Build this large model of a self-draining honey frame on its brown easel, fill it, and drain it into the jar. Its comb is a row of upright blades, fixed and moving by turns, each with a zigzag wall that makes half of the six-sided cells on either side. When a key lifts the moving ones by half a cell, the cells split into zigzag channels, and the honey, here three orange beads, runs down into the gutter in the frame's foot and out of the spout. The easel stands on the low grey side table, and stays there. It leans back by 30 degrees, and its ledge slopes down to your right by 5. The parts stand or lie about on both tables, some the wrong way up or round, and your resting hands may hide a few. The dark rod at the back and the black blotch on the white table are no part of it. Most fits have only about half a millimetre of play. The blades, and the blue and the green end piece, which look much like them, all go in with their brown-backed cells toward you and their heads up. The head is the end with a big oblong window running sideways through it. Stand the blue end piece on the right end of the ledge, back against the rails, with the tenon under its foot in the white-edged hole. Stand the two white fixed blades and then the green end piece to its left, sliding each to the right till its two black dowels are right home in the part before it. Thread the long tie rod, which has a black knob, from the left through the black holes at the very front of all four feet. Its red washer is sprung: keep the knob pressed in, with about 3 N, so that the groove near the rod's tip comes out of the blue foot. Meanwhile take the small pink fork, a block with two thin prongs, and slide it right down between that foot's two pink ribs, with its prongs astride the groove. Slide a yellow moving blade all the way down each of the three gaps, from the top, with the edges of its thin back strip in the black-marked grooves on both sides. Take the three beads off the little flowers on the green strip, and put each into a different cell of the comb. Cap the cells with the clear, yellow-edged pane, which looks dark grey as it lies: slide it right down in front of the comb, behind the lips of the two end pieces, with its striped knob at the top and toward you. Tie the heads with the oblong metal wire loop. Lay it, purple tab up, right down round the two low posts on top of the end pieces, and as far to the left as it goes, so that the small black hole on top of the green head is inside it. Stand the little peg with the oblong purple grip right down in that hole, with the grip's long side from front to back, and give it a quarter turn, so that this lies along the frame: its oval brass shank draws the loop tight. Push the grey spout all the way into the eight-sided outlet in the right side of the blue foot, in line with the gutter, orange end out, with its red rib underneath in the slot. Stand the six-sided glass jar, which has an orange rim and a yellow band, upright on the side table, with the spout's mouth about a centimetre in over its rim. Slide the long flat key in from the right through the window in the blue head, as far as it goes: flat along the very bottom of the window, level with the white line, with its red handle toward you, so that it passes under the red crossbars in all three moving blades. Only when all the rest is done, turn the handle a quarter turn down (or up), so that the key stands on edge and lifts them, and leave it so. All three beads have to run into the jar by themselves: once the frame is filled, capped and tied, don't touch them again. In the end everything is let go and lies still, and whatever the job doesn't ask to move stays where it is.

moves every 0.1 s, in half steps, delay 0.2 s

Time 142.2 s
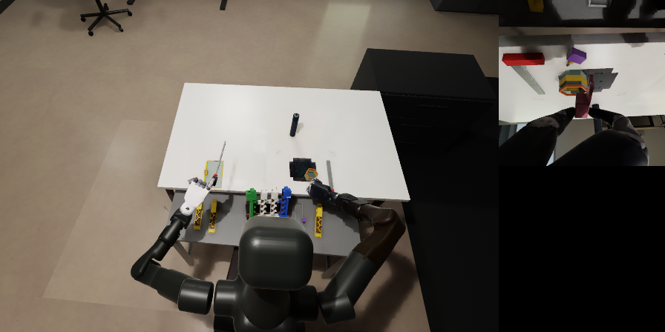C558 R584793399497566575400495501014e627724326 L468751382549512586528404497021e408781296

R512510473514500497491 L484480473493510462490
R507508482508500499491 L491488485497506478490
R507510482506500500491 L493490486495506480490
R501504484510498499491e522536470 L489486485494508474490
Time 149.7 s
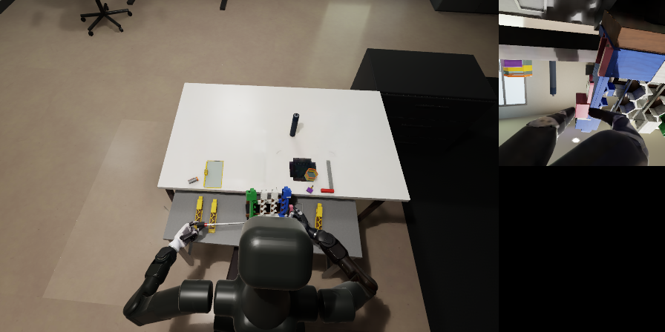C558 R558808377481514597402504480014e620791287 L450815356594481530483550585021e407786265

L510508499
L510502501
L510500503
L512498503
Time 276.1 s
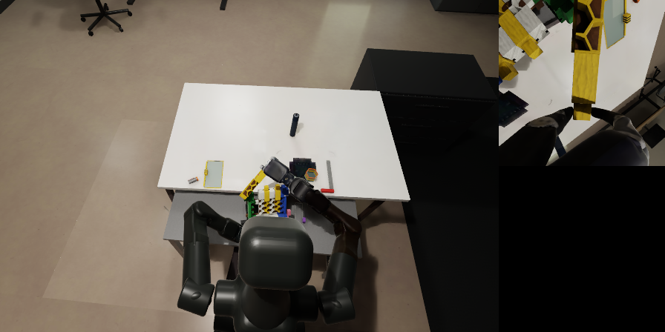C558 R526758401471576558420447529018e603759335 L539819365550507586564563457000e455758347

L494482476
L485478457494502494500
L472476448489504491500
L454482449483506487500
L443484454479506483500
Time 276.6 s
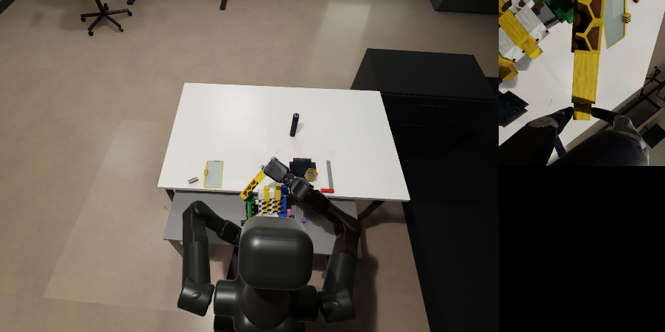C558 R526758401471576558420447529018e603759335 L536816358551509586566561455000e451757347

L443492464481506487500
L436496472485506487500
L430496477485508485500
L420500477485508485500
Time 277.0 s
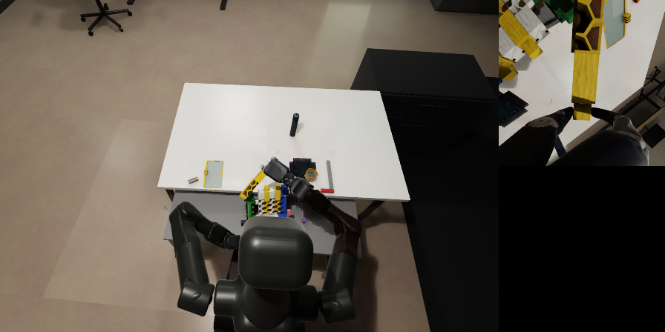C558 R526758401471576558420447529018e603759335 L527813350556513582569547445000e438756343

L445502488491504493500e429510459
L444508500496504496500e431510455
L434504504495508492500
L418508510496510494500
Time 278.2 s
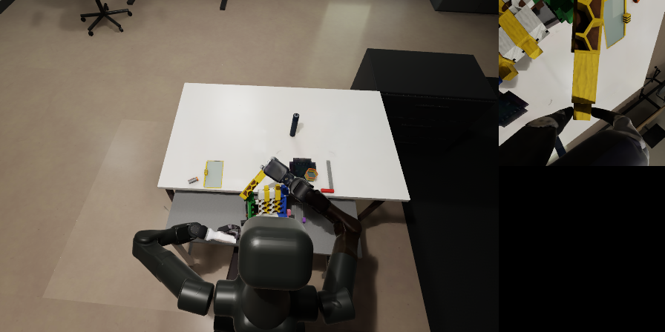C558 R526758401471576558420447529018e603759335 L494817354570516569560538430000e408763318

L484506525502506502500e505526488
L487508519500504502500
L495506508
L506502506
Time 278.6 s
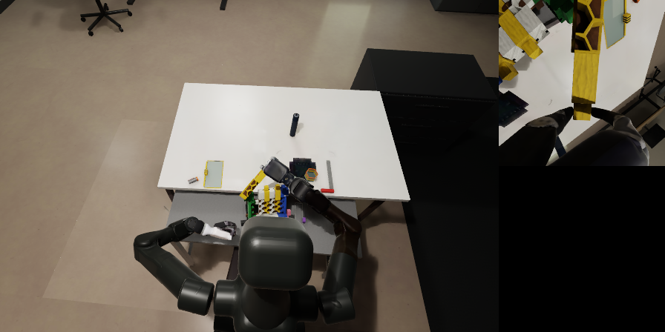C558 R526758401471576558420447529018e603759335 L490819359572519567556542428000e408766316

L512500505e510524493
L516500505e512526493
L514504505
L514508503
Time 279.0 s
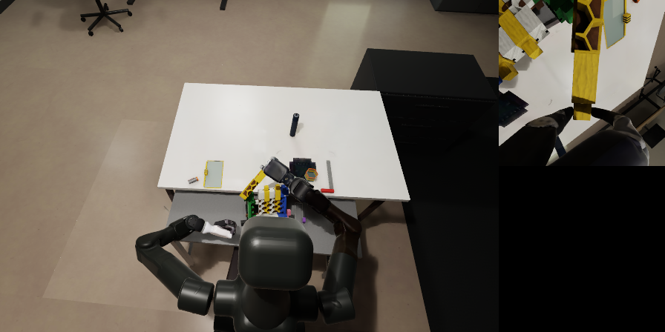C558 R526758401471576558420447529018e603759335 L491818361572518567556541428000e410768316

L510504503
L506502500
hold
hold
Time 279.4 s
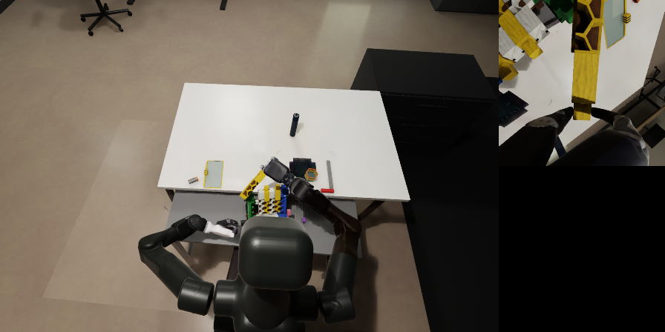C558 R526758401471576558420447529018e603759335 L493820362572519567557540428000e411770316

hold
L508498499
L512498501
L514496503502502502500
L512496503
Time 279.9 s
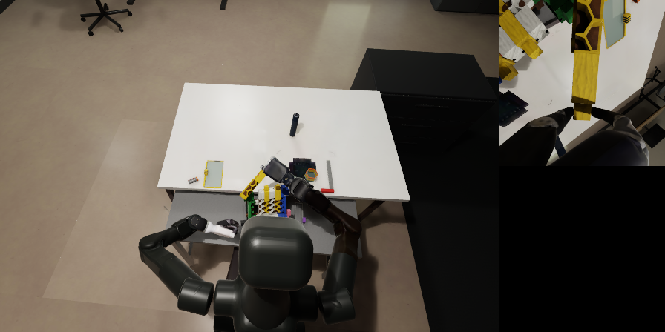C558 R526758401471576558420447529018e603759335 L494820362572519567556541428000e412771316

L512496501
L512498501e506512498
L510498501e506514496
L510498499
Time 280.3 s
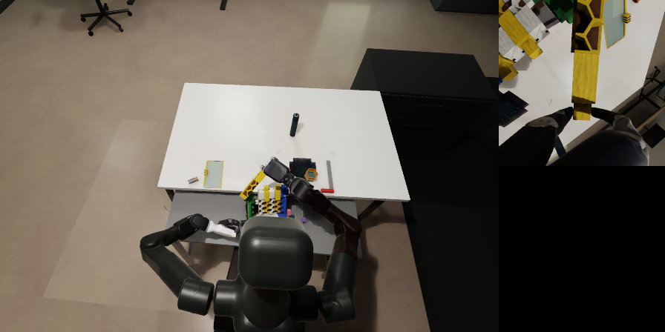C558 R526758401471576558420447529018e603759335 L495820363572519566555543428000e413771317

L508500495
L510500495
L512500497
L512500497
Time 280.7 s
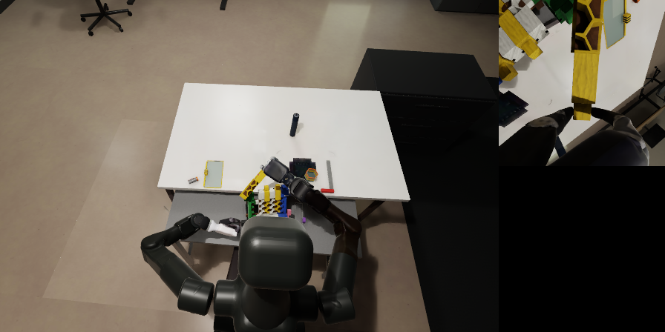C558 R526758401471576558420447529018e603759335 L496820363572519567555542428000e413772317

L512500497
L512500497
L510500497
L508500497
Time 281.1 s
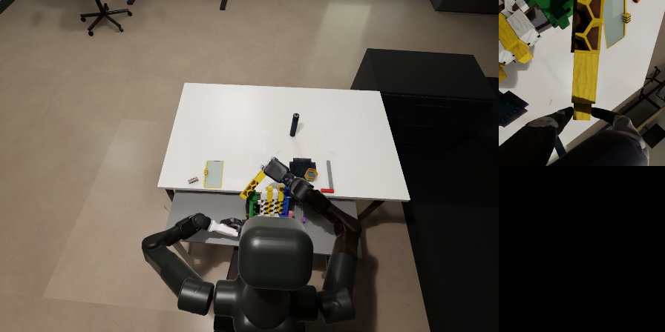C558 R526758401471576558420447529018e603759335 L497820363572519567555542428000e414773317

L508500497
L508502497
L508502495
L508500495
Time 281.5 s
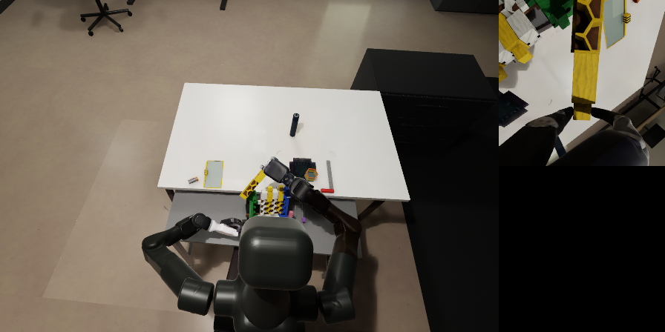C558 R526758401471576558420447529018e603759335 L497820363572519567555542428000e414773317

L506500498
L504500498
L504502496
L500502496
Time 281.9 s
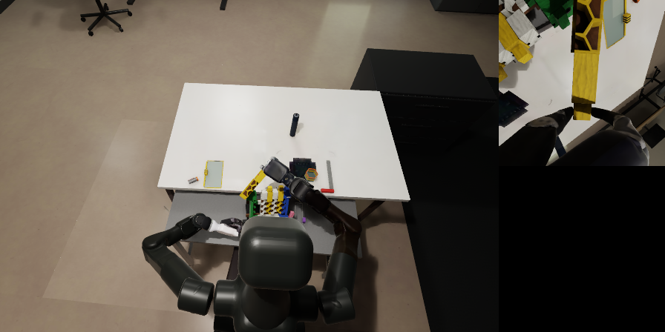C558 R526758401471576558420447529018e603759335 L498820363572519567555542428000e414773317

L496502494
L494502496
L492500499
L490500499
L490498499
L486498497
L480498497
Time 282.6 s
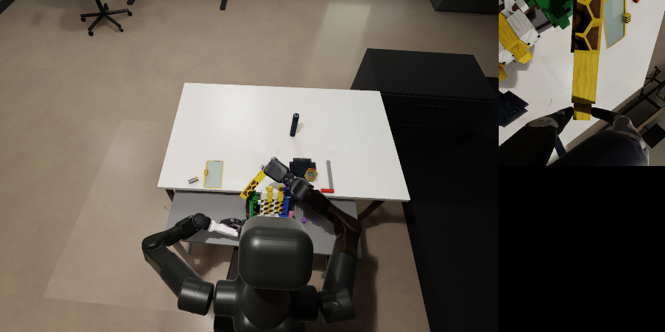C558 R526758401471576558420447529018e603759335 L497820363572519566555542428000e414773317

L482500497
L482498499
L480498499
L478498499
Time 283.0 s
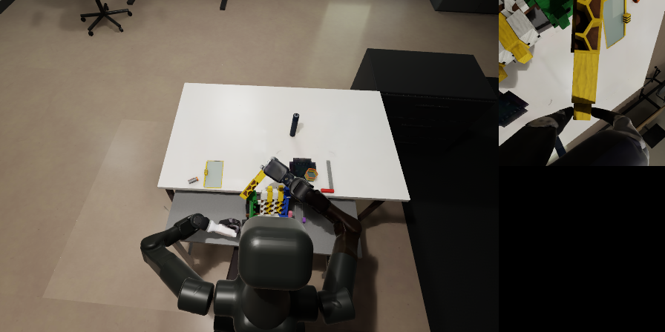C558 R526758401471576558420447529018e603759335 L495819362573518566554543428000e413772316

L478498499
L484498501
L488498501
L492498501
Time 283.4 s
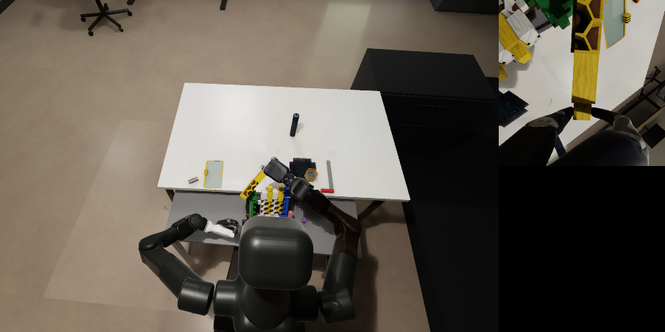C558 R526758401471576558420447529018e603759335 L493820362573519566554543428000e412771316

L494498500
L494496502
L494496502
L494498500
hold
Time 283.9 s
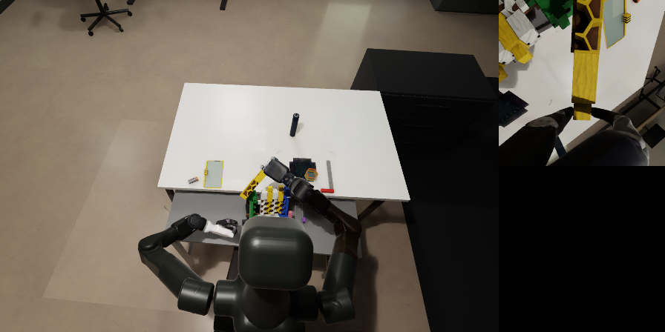C558 R526758401471576558420447529018e603759335 L492819362573519566554542428000e411771315

hold
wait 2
R497458508505492492490
R493414517511486481490
R492392525518482475490
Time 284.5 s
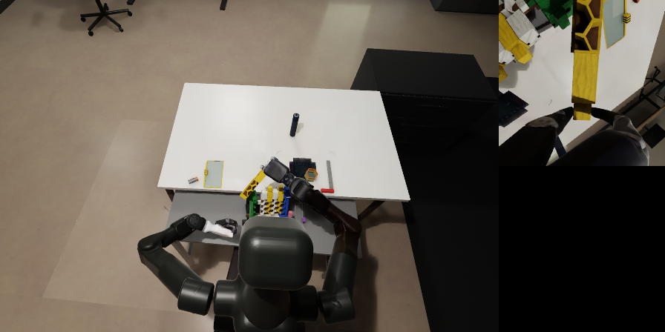C558 R525758401471576558418449527018e603755336 L492819362573519566555542428000e411771315

R488396527520480475490e498364528
R488420527518478473490e495370520
R496424532522482470490
R494440532522482474490
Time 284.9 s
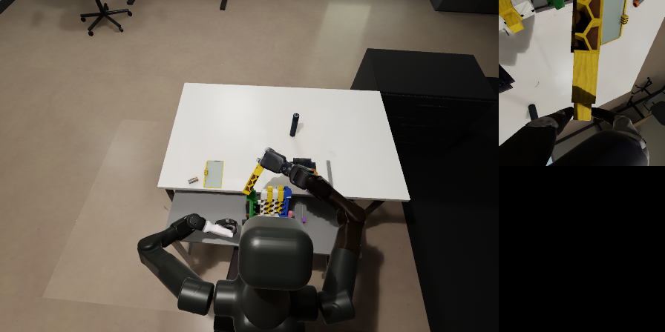C558 R522743405475576561407463508018e601737341 L492819362573519566555542428000e411771315

R484466525518480473490
R486486525518480471490
R488484529520482473490
R486500527520480475490
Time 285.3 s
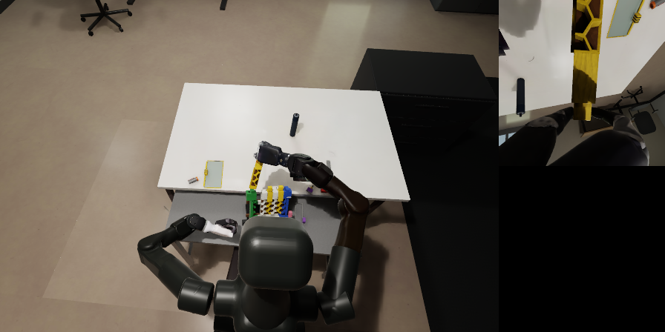C558 R520740410479573565402481490018e597720343 L492819362573519566555542428000e411771315

R480522523518480475490
R481520511511488483490
R484526499503494492490
R488530495502494496490e486484499
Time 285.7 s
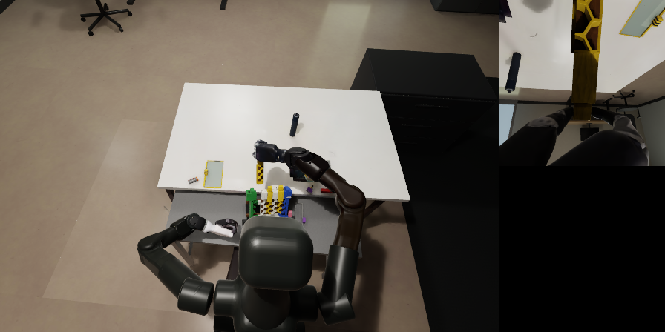C558 R518743415483568571403499478018e592711343 L492819362573519566555542428000e411771315

R492534495502496496490e486480499
R492520495504498494490
R486506495
R492514497502498498490
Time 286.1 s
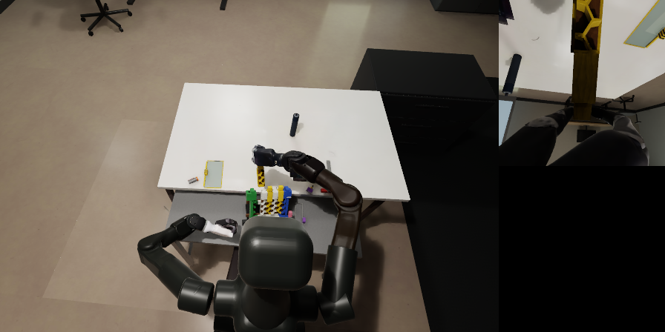C558 R517748414483567572403503475018e589709344 L492819362573519566555542428000e411771315

R496520498e486486499
R498520498500498498490e484482499
R492512497502496496490
R486500497
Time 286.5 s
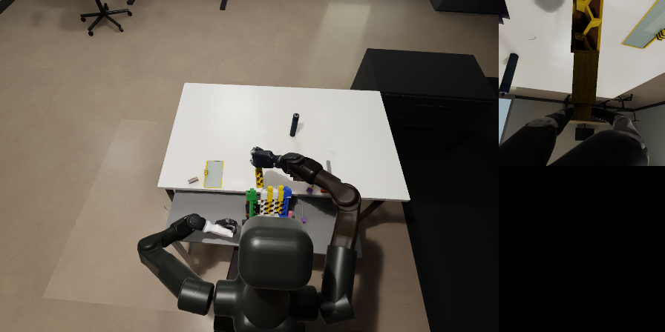C558 R517753414484568572403505475018e588708344 L492819362573519566555542428000e411771315

R494504498
R498504500
hold
hold
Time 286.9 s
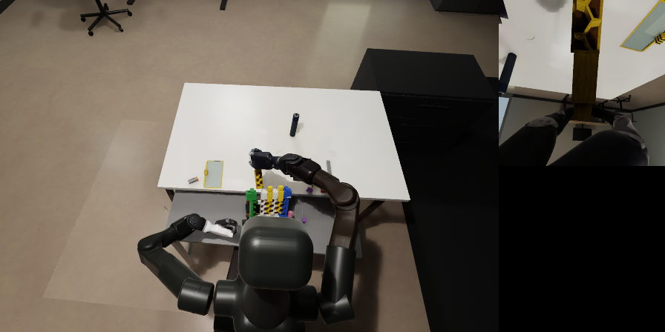C558 R515753413483567572404505473018e587708344 L492819362573519566555542428000e411771315

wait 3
R502502498
R504504498
R504508496
R502508494
R502508496e496486496
R502508496e494484496
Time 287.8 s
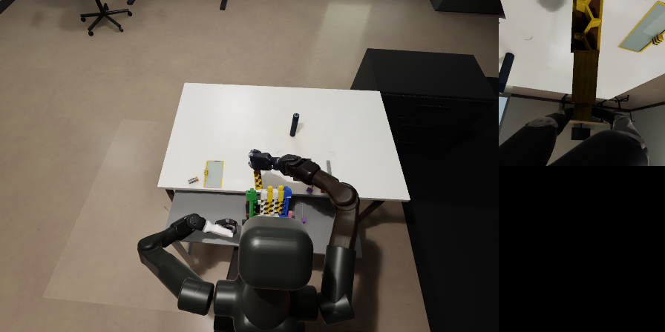C558 R514753412482567572404504472018e586707344 L492819362573519566555542428000e411771315

R494500494
R483498489
R487500493
R496500496500502502490
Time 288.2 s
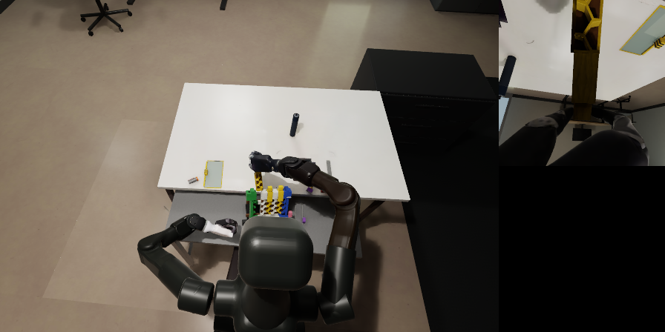C558 R514755411483567572404505473018e586706343 L492819362573519566555542428000e411771315

R502502498498504504490
R504502498
R506502498498502504490e504494498
R508502497500502506490
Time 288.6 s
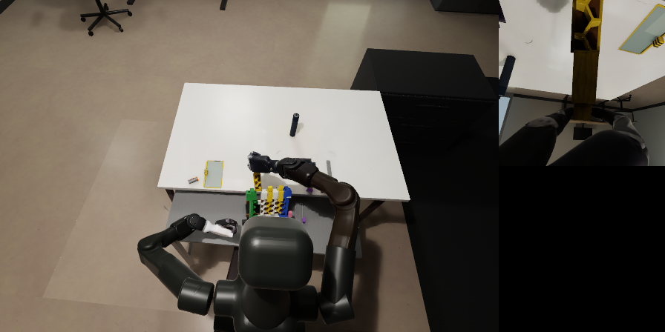C558 R514755411483566573404504474018e586706343 L492819362573519566555542428000e411771315

R508504495500502504490
R512504497498504504490
R512504497498504504490
R512504499498504506490
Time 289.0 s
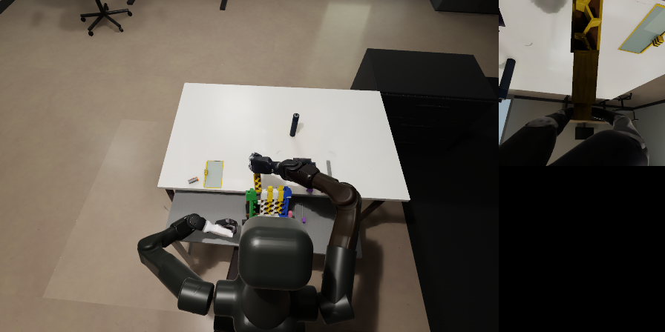C558 R515756410483566573403502475018e587706343 L492819362573519566555542428000e411771315

R512506497498504506490
R514508497498504506490
R514508497498504506490
R514508497496504506490
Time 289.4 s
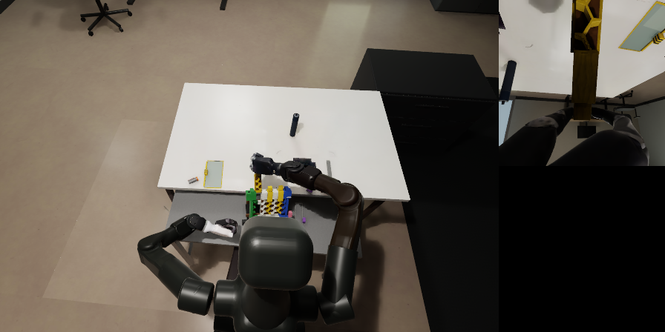C558 R517757410482565574403498477018e590707343 L492819362573519566555542428000e411771315

R512508497496504504490
R512508497498506504490
R512508497498504506490
R510504497
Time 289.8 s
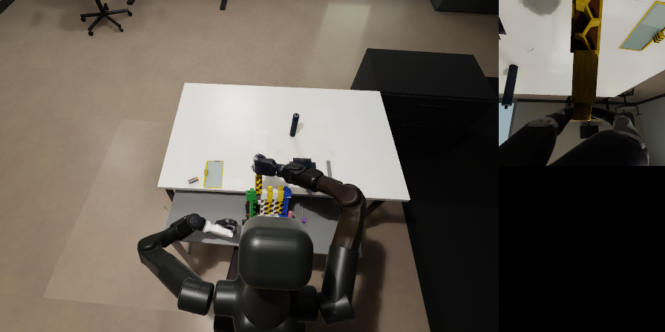C558 R518758410481565574402495479019e592709343 L492819362573519566555542428000e411771315

R506502500
hold
hold
hold
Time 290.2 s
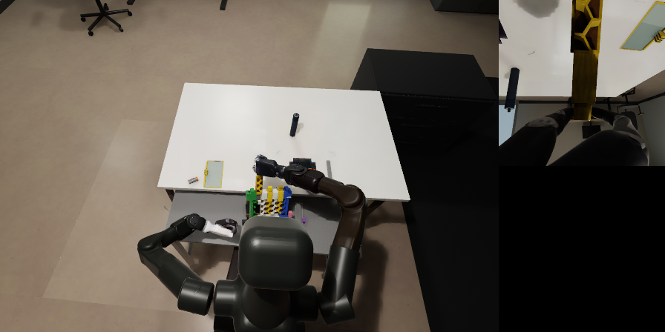C558 R519759409481565573402494480019e593710343 L492819362573519566555542428000e411771315

R502504498
R504510494
R503514492500502498490
R502512494
R502512494
R499516492502498498490
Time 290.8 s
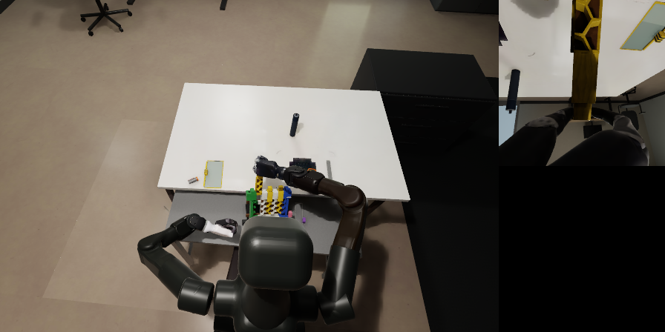C558 R519760409481565574402493481019e594710343 L492819362573519566555542428000e411771315

R499516490
R501518492
R501516492
R502516494
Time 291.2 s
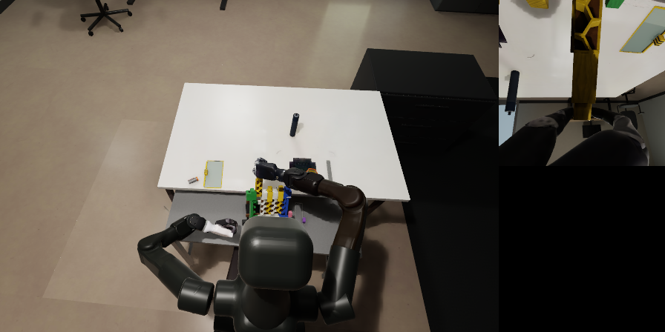C558 R519762407481565574402493480019e594711343 L492819362573519566555542428000e411771315

R502516494e510518501
R503518492498500494490e508516501
R507522489491500493490
R503520488492498495490
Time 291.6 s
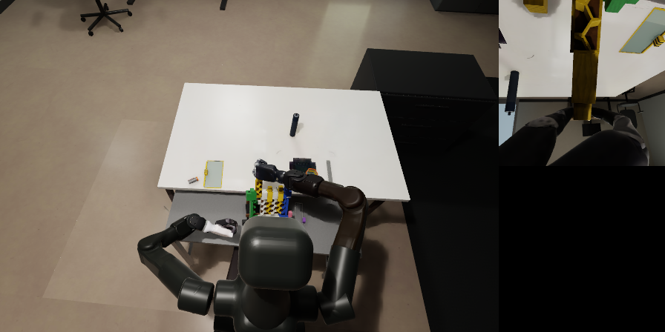C558 R519763407481564574402494481019e595713343 L492819362573519566555542428000e411771315

R497522490498498498490
R497524488502500500490
R499522490
R497518490
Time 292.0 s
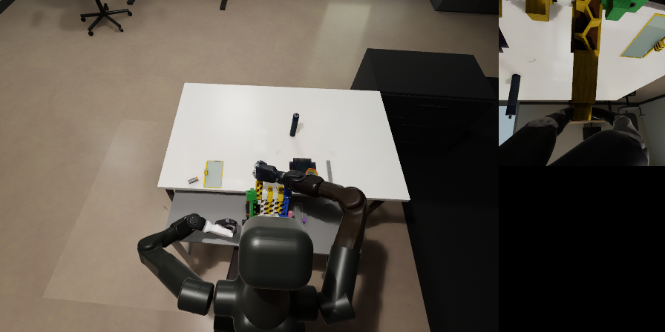C558 R519766405482565574402494481019e596714343 L492819362573519566555542428000e411771315

R497520488496500498490
R497518490e506520502
R497518490e508522501
R499522488
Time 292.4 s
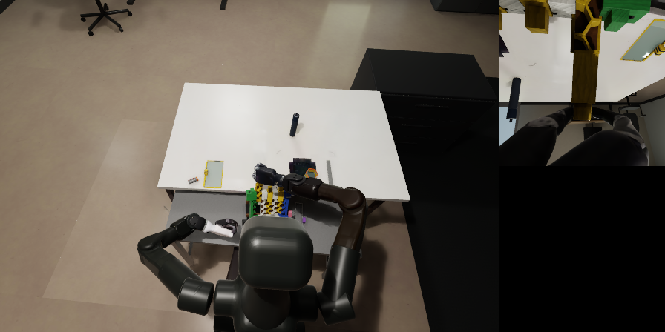C558 R519768404482565573402494482019e596716343 L492819362573519566555542428000e411771315

R499520488500498498490
R497516488
R499518490
R499516492
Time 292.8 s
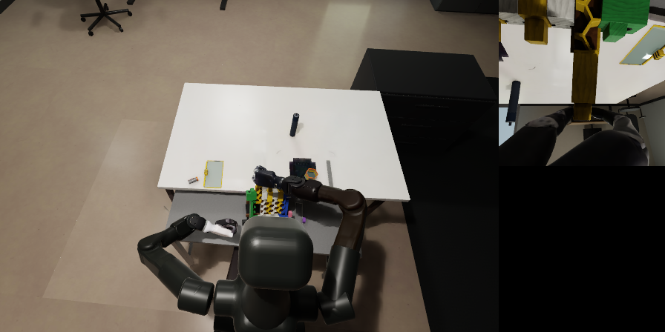C558 R519771402482566573402494481019e597719343 L492819362573519566555542428000e411771315

R499516490e508524499
R499518490e510526499
R501520490496500498490
R501522488494498494490
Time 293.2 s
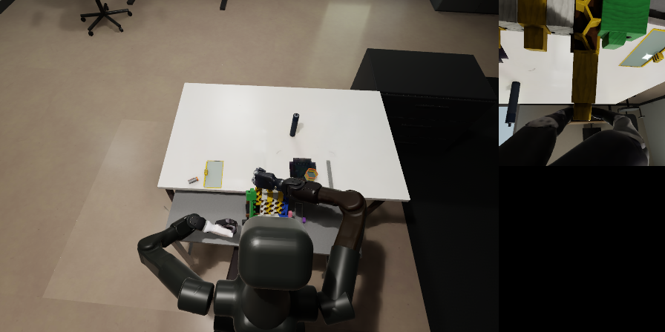C558 R519772401482565574402494481019e598721343 L492819362573519566555542428000e411771315

R499518490498498496490
R497520490502500498490
R497524488502502500490
R499524486e508534497
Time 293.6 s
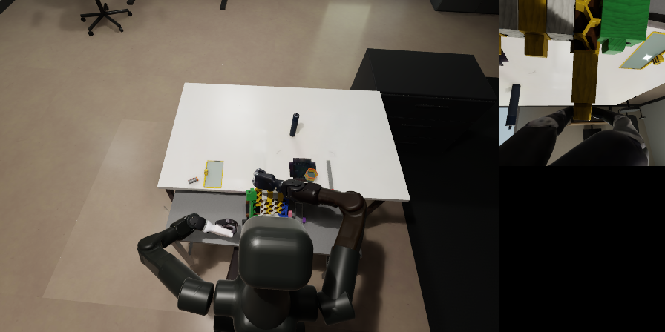C558 R519774400482566573402495481019e599724343 L492819362573519566555542428000e411771315

R499518490e510530497
R503522490492498499490
R501522488492498497490
R501516492
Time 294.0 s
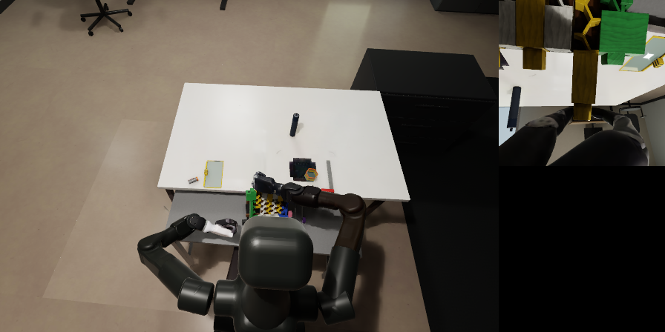C558 R519778399483566573402494482019e599728343 L492819362573519566555542428000e411771315

R499518490500500500490
R499522486
R499524486500500500490
R497518490e506530496
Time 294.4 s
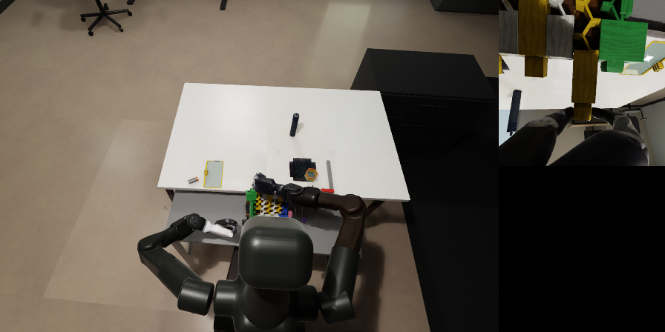C558 R519780398483567573402494482019e600729342 L492819362573519566555542428000e411771315

R497518490e506532496
R501520490498498498490
R505522486494498494490
R503518488496498494490
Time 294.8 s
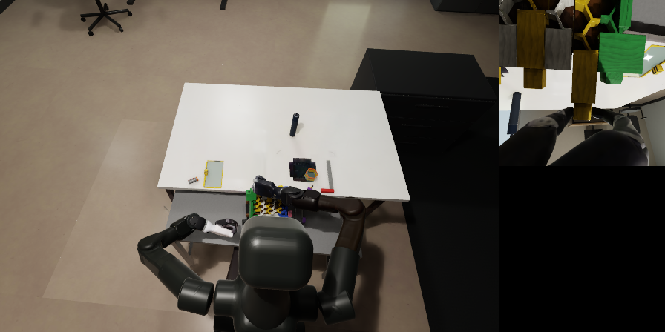C558 R519782396482566573402494482019e601733342 L492819362573519566555542428000e411771315

R501518488502498496490
R501520486502500500490
R503524486
R501524486e510532493
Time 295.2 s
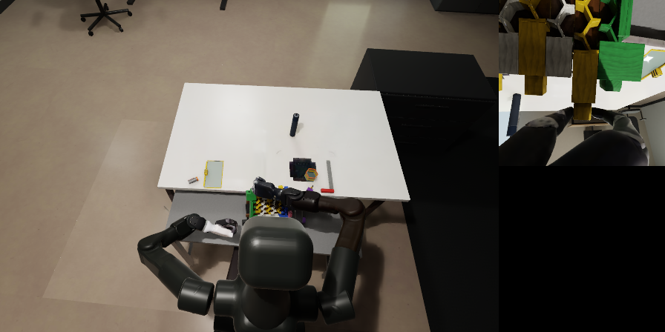C558 R519783395483566573402494482019e601735342 L492819362573519566555542428000e411771315

R499516490e506526494
R501514492
R502510494
R500506496
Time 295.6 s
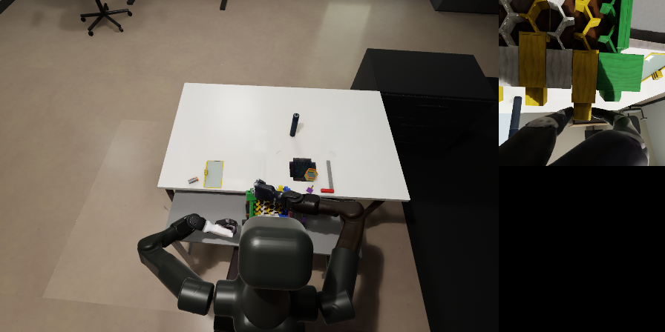C558 R519786394483566573402493483019e602738341 L492819362573519566555542428000e411771315

R500506496
R500506496
R500504496
hold
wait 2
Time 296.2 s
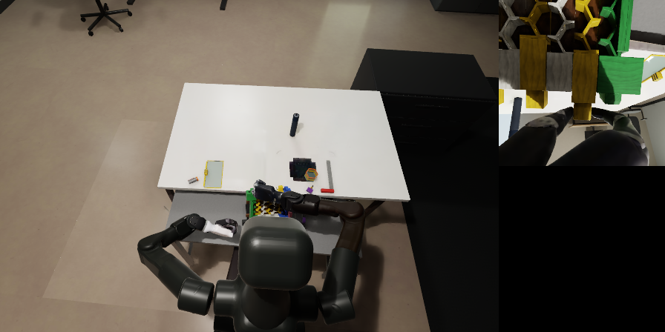C558 R519786394483566573402494482019e603739341 L492819362573519566555542428000e411771315

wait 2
R500502500500500500515
R500502500500500500515
R500502500500500502510
hold
R500496504
R500496504
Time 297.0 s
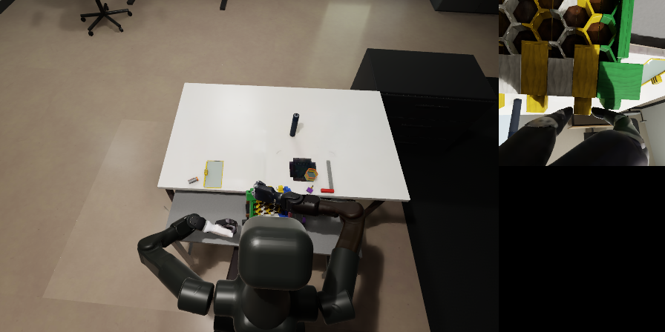C558 R519787393483567572402494482022e603739341 L492819362573519566555542428000e411771315

R500496504
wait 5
R503484492
R507470483
R512458477498504502500
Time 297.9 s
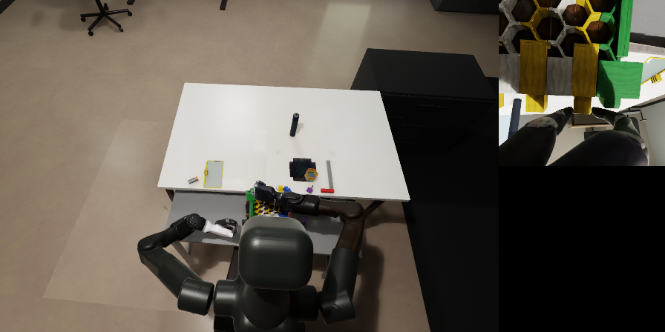C558 R519787392482566573402494482022e603738340 L492819362573519566555542428000e411771315

R516450475496506504500
R520460477489510511500
R527474480479516517500
R531488482475518522496e538526475
